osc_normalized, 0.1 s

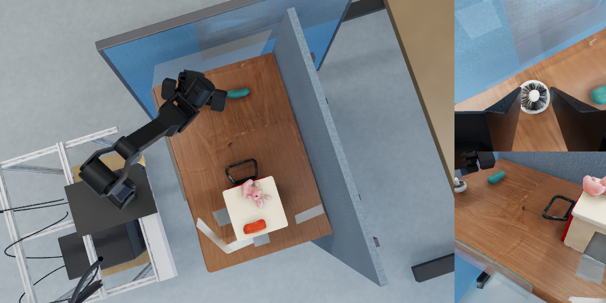R 322 230 52, 34 52 -78, 85 -53 2, 32. Camera 300 -86 1290, 3 8 -100, 95 -33 0

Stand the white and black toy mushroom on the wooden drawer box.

[0.000, 0.002, -0.005, 0.000, 0.000, 0.000, 0.24]
